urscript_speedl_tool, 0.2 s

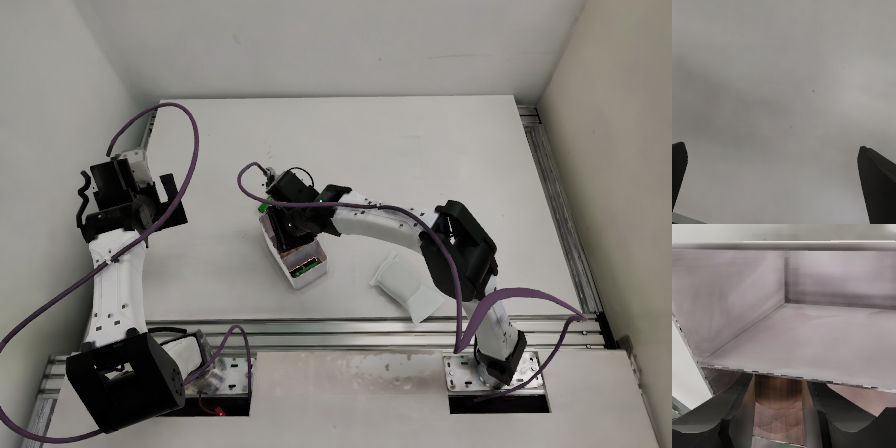R -126 850 440, -49 83 28, 80 30 51, 24. L -387 751 451, -24 73 64, 95 3 32, 90. Camera 939, -1 86 50, 100 1 0

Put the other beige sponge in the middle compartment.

speedl(in_tool([0.002, 0.002, 0.001, 0.00, 0.00, 0.00]), a=5) # right
rq_move(255) # right
speedl(in_tool([0.000, 0.000, 0.000, 0.00, 0.00, 0.00]), a=5) # left
rq_move(2) # left
